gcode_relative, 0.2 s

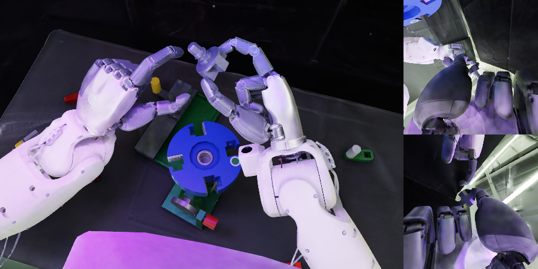R 466 51 377, 18 96 20, -97 20 -13, 42, tips -48 -68 201, -45 -119 202, -21 -75 99, -2 -79 92, 15 -87 82. L 469 112 337, 66 -75 -11, 39 21 90, 68, tips -56 59 200, -55 139 201, -20 75 102, 0 77 96, 19 83 84. Camera 187 3 796, 38 9 -92, 24 -97 0

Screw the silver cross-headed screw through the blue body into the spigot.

T1 G91 G1 X-3.0 Y-0.5 Z1.7 A-4.0 B-3.7 C2.0 S0.0
T2 G91 G1 X0.1 Y2.4 Z-5.2 A1.4 B-0.5 C-0.9 S70.0
